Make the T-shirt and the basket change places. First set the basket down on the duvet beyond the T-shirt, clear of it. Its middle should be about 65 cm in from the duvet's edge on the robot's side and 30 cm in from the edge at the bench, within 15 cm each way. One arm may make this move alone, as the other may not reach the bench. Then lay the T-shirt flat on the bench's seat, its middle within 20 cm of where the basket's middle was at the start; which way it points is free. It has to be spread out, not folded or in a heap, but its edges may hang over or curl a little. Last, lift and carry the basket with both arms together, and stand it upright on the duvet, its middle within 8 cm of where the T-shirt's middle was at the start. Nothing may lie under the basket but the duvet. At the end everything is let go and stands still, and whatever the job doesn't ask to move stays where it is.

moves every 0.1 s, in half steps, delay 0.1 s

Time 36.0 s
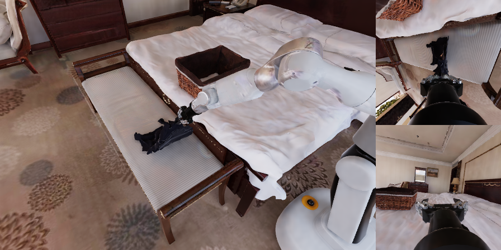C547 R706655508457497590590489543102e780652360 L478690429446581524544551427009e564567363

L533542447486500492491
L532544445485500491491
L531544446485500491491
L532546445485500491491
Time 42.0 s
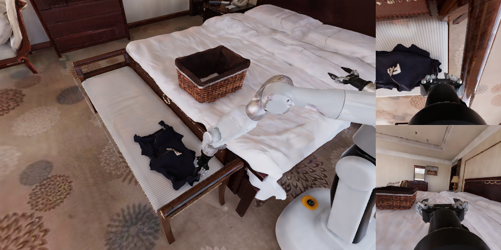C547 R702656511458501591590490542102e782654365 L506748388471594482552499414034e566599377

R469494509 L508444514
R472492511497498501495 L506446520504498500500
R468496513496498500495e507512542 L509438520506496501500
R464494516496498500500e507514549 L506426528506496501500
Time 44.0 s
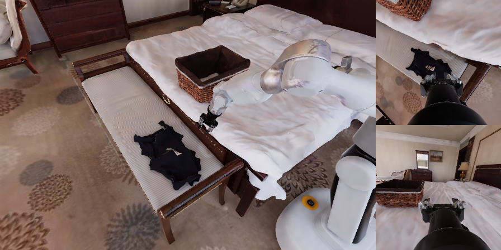C547 R665658527455525586587493548090e765671410 L513698426475595516585530457034e563565354

R442496525492498497495e472494584 L508446559525478497500
R442496525491498499500e500472613 L508446559525476497500
R445494527493496496500 L508444559524476499500e505482492
R443494528494496494500 L510444560524478499500e507478500
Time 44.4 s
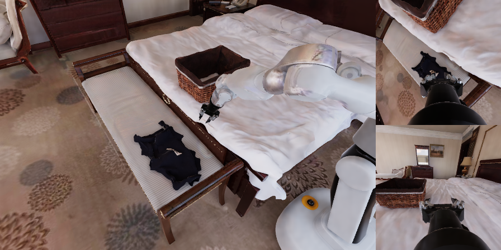C547 R654658531454532583587495549085e759670426 L514688437473592528592534478034e563564349

R444496529493498496500e482460602 L507444556523480500500
R444494529494498494500e477458594 L507448556524478499500
R446492530494498494494 L509448557523478498500
R444494526493498496494 L509448557523478498500e506482509
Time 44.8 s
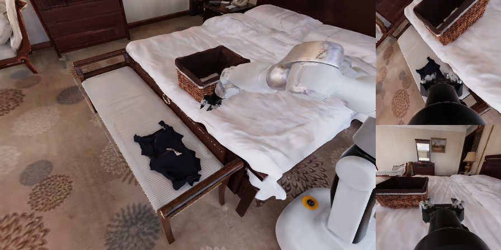C547 R643659536454539580586495551084e755663444 L515677449468587538594535500034e564562348

R444496526492498497494 L510450556523478498500e509478512
R444496526493498496500e460458565 L507446554523480500500
R447496528493500496500e458456564 L509446557524480499500
R446494530493500496500 L512448557524478499500
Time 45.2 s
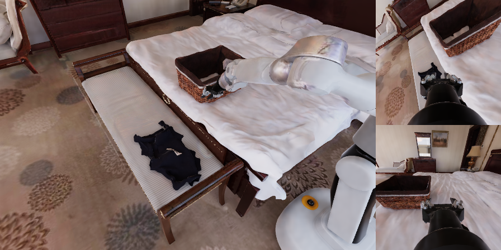C547 R633659540454545577585497552079e747657456 L516667460462580547592532521034e565560350

R446494530493498496500 L511452558523480498500e506490525
R444496526490498496500e454456547 L513458562522482495500e507488530
R447496528492498495494e454452547 L503458563521482497500
R446494530493500496494 L498462567521480497500
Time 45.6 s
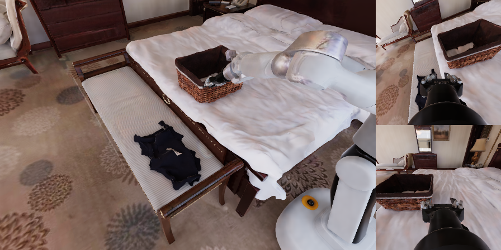C547 R622659545455551573585498553078e737649465 L518658472456573553588524540034e565560354

R445498527492500497493 L496480571520484494513
R444500526490498496500e450452535 L494490574519490493513
R447498528492498495500e453444537 L487498570517490492509
R450492530495500497500 L487506570515492491514
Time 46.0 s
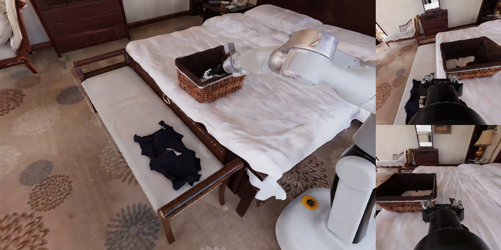C547 R611660550455557569584500554071e727641471 L517654486454567558584513552045e566563362

R452494524495500497500 L487514563511496493512
R460498520493500496500e462450523 L484516549507498493509
R468498518494500499500e474446526 L487514539506500494500
R483492520 L489506526
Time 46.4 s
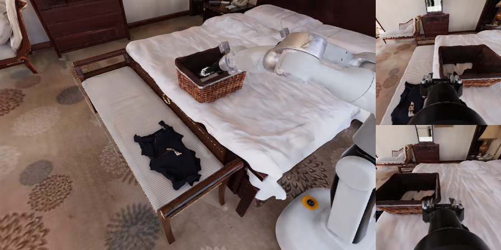C547 R602660554456561566584501555070e718633475 L515656498456565562584504555058e566568371

R487498513499500497495 L493508522504498498507
R482500506497498498495 L495506520505498496507
R484498507e491458518 L496506518502500497505
R489498507e498452522 L495504516502500497500
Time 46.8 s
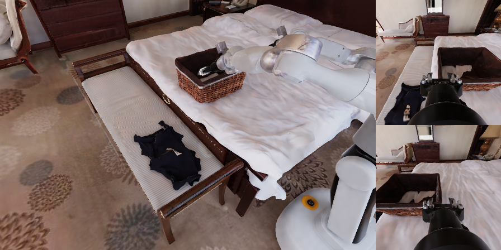C547 R599660555456563564583502555067e715628477 L514657503457564564583501555064e567570375

R496494514 L497502517
R493498512499500497500 L496504514
R489500507e488464511 L496504514502500497500
R490498505e493460515 L498504511
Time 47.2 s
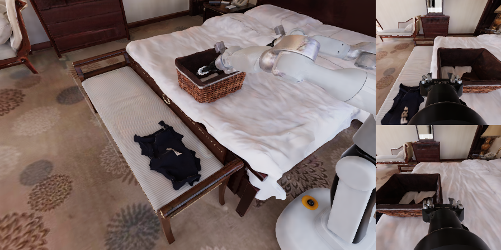C547 R597660557456564563583502555066e714622480 L513658506458564564583499555064e568572378

R499494509 L498502503
R503496507
hold
hold
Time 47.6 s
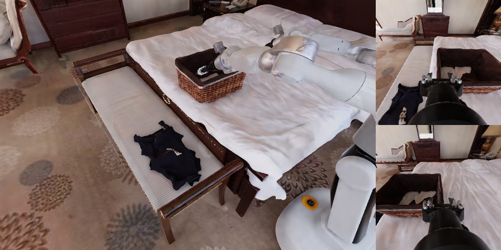C547 R596659557457564564583501556066e713617481 L513658507459564565583498555064e568574379

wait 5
R487516520 L486516519503498502500
R476532539502498501500 L471532536505498503500
R472546546 L465550542
R474552545502500501500e452482489 L460552539502496504500
R476548539e451480488 L464548534
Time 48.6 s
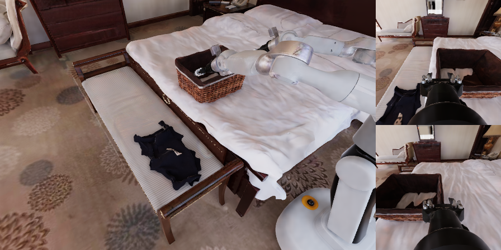C547 R591665564455563563582502557066e707616480 L508665514458562566583497556064e571580387

R490532531 L476536523
R491526523 L479528515
R488526519 L480524513
R489528514 L485526512
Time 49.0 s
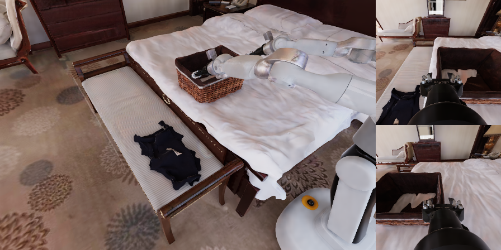C547 R588672570455562564583502556066e699614477 L504671519457561566583498556064e575589395

R493522512 L486522510
R494516510 L488516509
R493514507 L491514506
R494512506 L492514505
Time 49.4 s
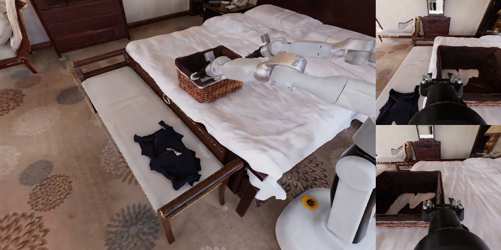C547 R586677573455562564583502556066e693613474 L502676521456561566583498556064e578595399

R494512506 L491512506
R494512506 L491512506
R495510504 L492510505
R496504502503498499460 L494506501500498500460
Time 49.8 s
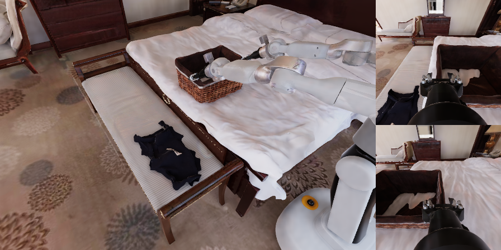C547 R585679574455562564583502556066e689613472 L501678523456561566583498556064e581599402

R497500501503498499460 L496502500500500500460
R498502499500500500460 L497498498500500500460
R498502496500500500464 L497500498500500500464
R501504498498500499475 L497500498500500500476
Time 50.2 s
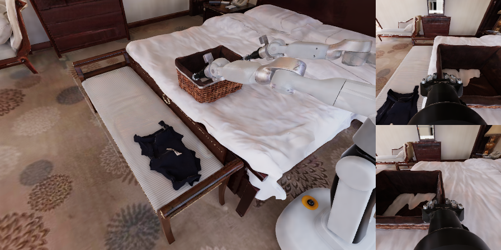C547 R585679575455561565583501556020e688613471 L501679523456561566582498557019e582601403

R497506493498498499487 L501498503502500501487
R497506493500500500486 L502498501502500501487
R499506494500500500486 L503498502500500500487
R496506495
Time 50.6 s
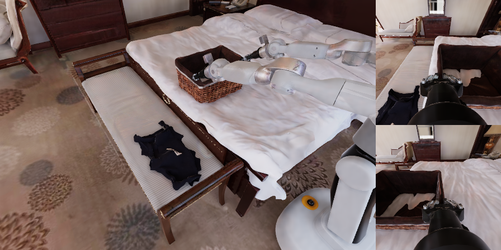C547 R585678575455562565583501556015e688613471 L500679522456561566582498557014e581601402

R496506495
R498506496
R498506496 L502498504
R498506496 L502498504
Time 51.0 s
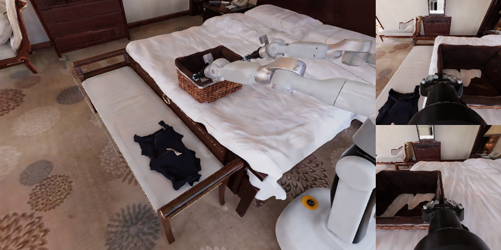C547 R585678575455562565583501556015e688613471 L500679522456561565582498557014e582601402

R499506494 L502498504
R499506494 L503498502
R498506496 L503498502
R498506496 L503498502
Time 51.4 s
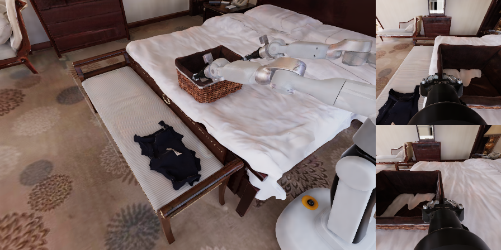C547 R585678575455561565583501556015e688613471 L500679522456561565582498557014e582601403

R498506496 L502498504
R499506494 L502498504
R499506494 L503498502
R499506494 L503498502
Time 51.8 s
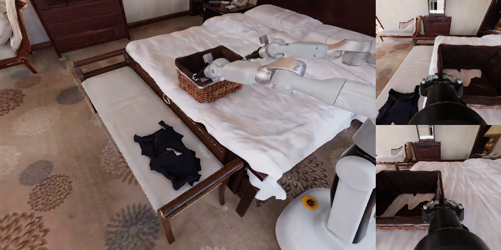C547 R585678575455561565583501556015e688613471 L500679522456561565582498557014e582601403

R498506496 L503498502
R498506496 L502498504
R498506496 L502498504
R499506494 L502498504
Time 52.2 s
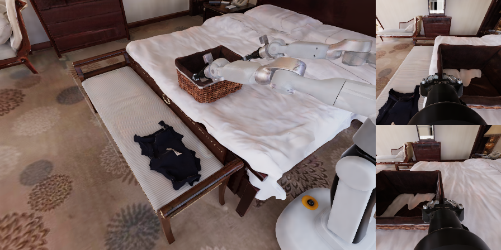C547 R585678575455561565583501556015e688613471 L500679522456561565582498557014e582601403

R499506494 L503498502
R498506496 L503498502
R498506496 L503498502
R498506496 L502498504
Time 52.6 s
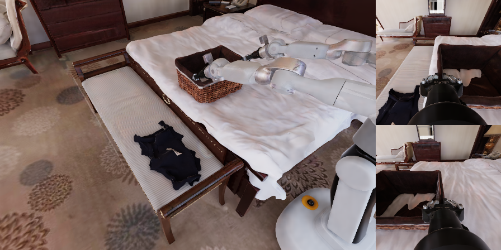C547 R585678575455561565583501556015e688613471 L500679522456561565582498557014e582601403

R499506494 L502498504
R499506494 L502498504
R499506494 L503498502
R498506496 L503498502
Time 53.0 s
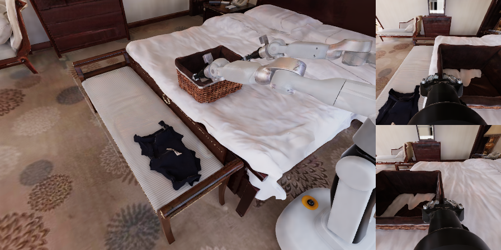C547 R585678575455561565583501556015e688613471 L500679522456561565582498557014e582601403

R498506496 L503498502
R498506496 L502498504
R499506494 L502498504
R499506494 L502498504
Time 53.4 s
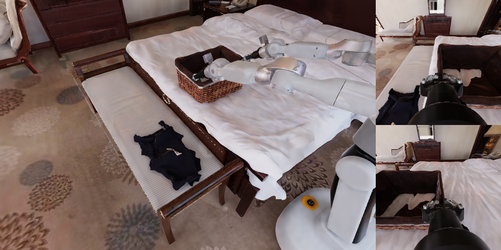C547 R585678575455561565583501556015e688613471 L500679522456561565582498557014e582601403

R499506494 L503498502
R498506496 L503498502
R498506496 L503498502
R498506496 L502498504
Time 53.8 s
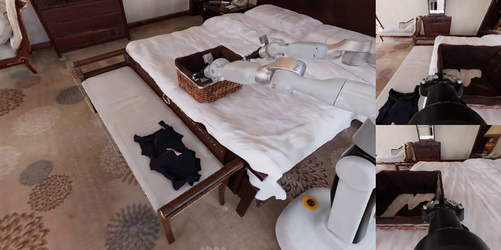C547 R585678575455561565583501556015e688613471 L500679522456561565582498557014e582601403

R499506494 L504498505
R499506494 L502498504
R499506494 L503498502
R499506494 L503498502
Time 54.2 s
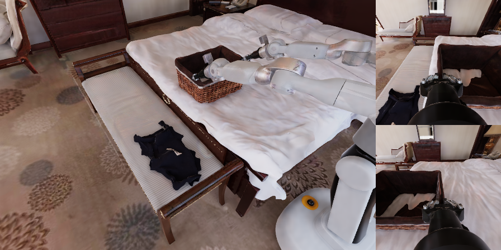C547 R585678575455561565583501556015e689613471 L500679522456561565582498557014e582601402

R498506496 L505498503
R505478492 L510472499
R513452487 L519444493
R531418477 L537410485
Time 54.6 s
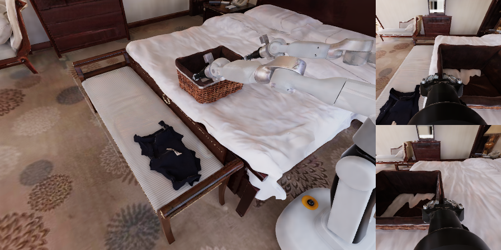C547 R587677573456563564583501556015e693613474 L502678521456562565582499557014e579597400

R541392471 L548382480
R551414468 L558406475506502501490
R553448464 L558442470
R556478459 L562470465
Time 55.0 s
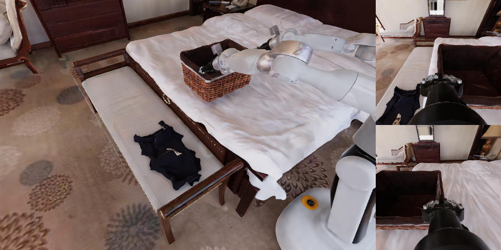C547 R596663567456562564583501556015e711612482 L511663515456562565582498557014e571580388

R558488460e584496517 L562478465
R558488460e581492513 L562478465
R561488462 L563484466
R559490461 L563484466
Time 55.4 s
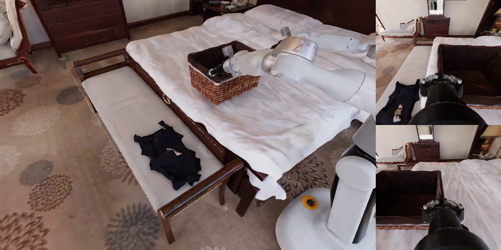C547 R608662559455563564583501556015e728612485 L524662507456562565582498557014e568573378

R559492461 L562486465
R561492462 L561482467e488490459
R561490462 L562482468e489494460
R563490464e571486495 L562484468
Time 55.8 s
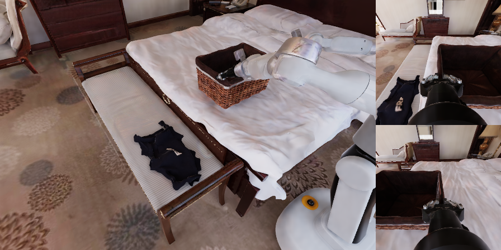C547 R620662551455563564582501557015e742613485 L536663498456562565582499557014e566571371

R563490464e571484492 L562482468
R562488465 L562482468
R562488465 L561484467
R563494464 L562486465
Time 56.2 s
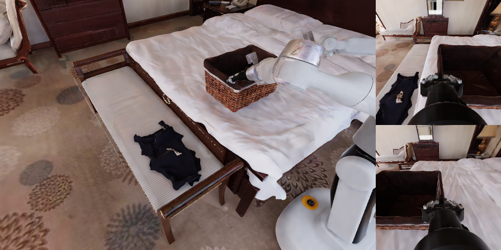C547 R633662543455563564582501557015e756611483 L549663490456562565582498557014e564569366

R563492464 L562486465
R563492464 L561486467
R564492465 L561486467
R564492465 L561486467
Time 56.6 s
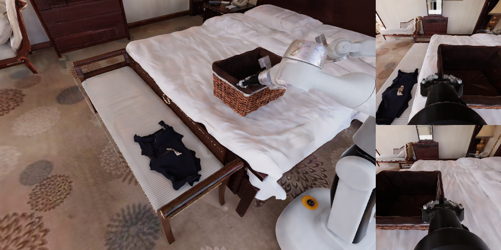C547 R645662535455563564582501557015e769610479 L561663482456562565582498557014e564568363

R564492465 L561486467
R564492465 L561486467
R564492465 L561488467
R564494465 L560490464e498506496
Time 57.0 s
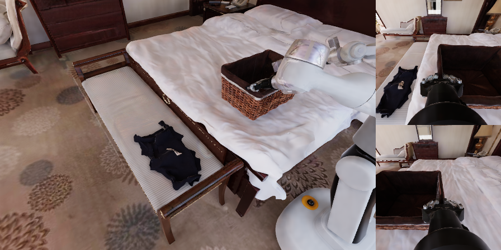C547 R658662527455563564582502557015e781607473 L574663474456562565582498557014e564568362

R564496465 L560492464e499508502
R563510466 L558510468
R559524469e553490456 L554524470
R554532470e544492459 L550530470
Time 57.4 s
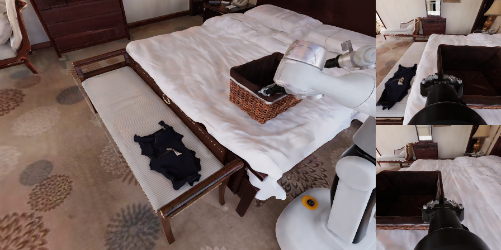C547 R670664519454562564582502557015e792603465 L586664467456561566582498557014e564569364

R534520483 L529518480
R518522494 L513522494
R511526502 L504526500
R513534498 L506532499
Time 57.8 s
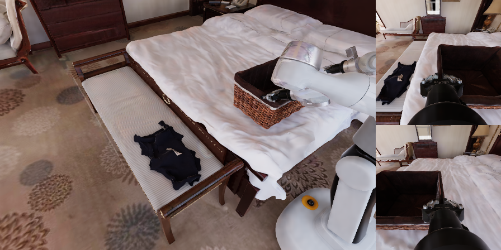C547 R675669515455562564582502557015e797602461 L591670463456561566582498557014e565572369

R509526501 L503526499
R508518503 L502518501
R505514503 L499514502e496524500
R505512503 L499510502e495524497
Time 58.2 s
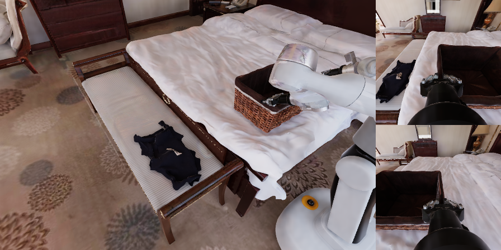C547 R677675514455562564582502557015e798603460 L593675462456562566582498557014e565576372

R503512502 L499510502
R502510504 L498508503
R502506504 L498504503
R503508502 L497504501
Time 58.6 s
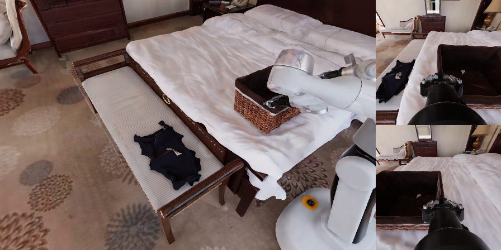C547 R677677514455562564582502557015e798603460 L593678462456561566582498557014e564579372

R503510502 L497506501e495516492
R503508502 L497504501e495516492
R503508499
R503506499
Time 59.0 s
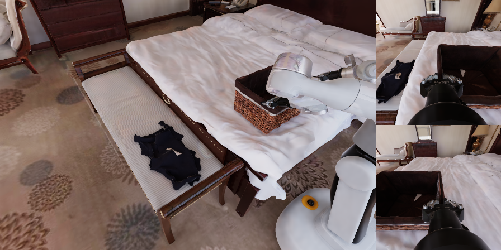C547 R677677515454561565582502557015e798603460 L593678462456561566582498557014e564581372

R503506499
R503506499
R503506499
R503506499
R503506499
R503506499498500499540 L498502499500500500540
R503506499498500499540 L498502499500500500540
R503504499500500500535 L498500499500500500536
R501504498500500500516 L500500500500500500517
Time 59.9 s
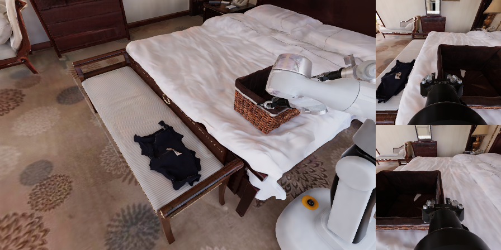C547 R678678515455562564583502556045e798603460 L593678462456561566582497557044e564581372

R499504497
hold
R499502497
hold
R504476490 L504474493
R507448485 L508446486
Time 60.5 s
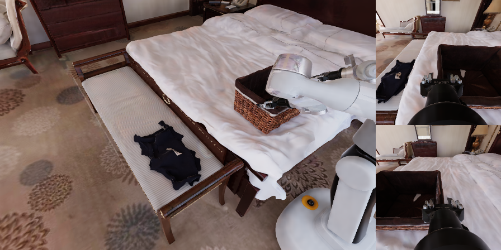C547 R678678515455562564583502556055e798603460 L593678462456561566582498557055e564580371

R507406481 L517406484
R510382476 L522384480
R508386476 L519386484
R504400482 L517402487
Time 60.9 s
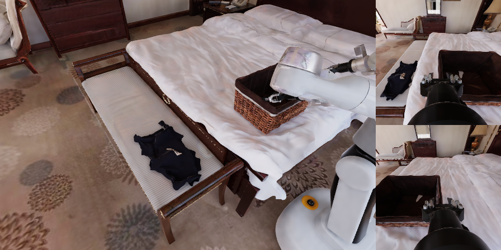C547 R681662510456563564583502556055e803597455 L596662457456562565582498557055e563573364

R500442488 L509442494e505462480
R497472498 L504474500e505478496
R497496498 L500496500
R497498498
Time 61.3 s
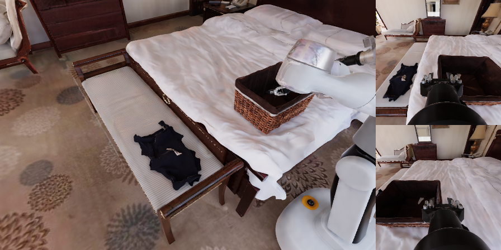C547 R682652509455562565583502556055e805593453 L597652456456561566582498557055e564567360

R497498498
R497498498
R497498498
R497498498
